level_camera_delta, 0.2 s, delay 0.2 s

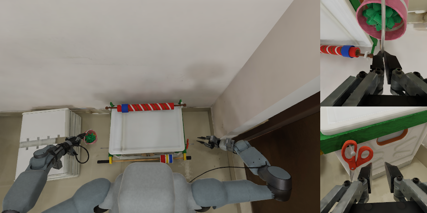R 295 1287 262, -82 49 28, 33 1 94, 23. L -457 1120 261, 32 71 63, -95 21 24, 4. Camera 1568, 1 93 37, 100 -2 0

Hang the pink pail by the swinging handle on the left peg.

R500500500500500500501 L489558472504503518496
